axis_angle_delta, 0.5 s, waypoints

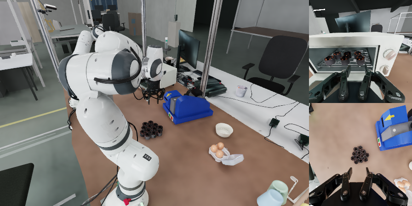R 313 -186 288, 3 9 -100, 94 -35 -1, 53. L 656 455 103, 94 16 -29, 17 -98 1, 52. Camera -126 -927 853, 43 71 -55, 86 -52 0

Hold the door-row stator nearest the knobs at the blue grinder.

right position: 0.0 0.0 0.0; gripper: 5.3
left position: 0.7 -0.5 -0.2; rotation: 0.22 -0.10 -0.97 2.1; gripper: 5.2
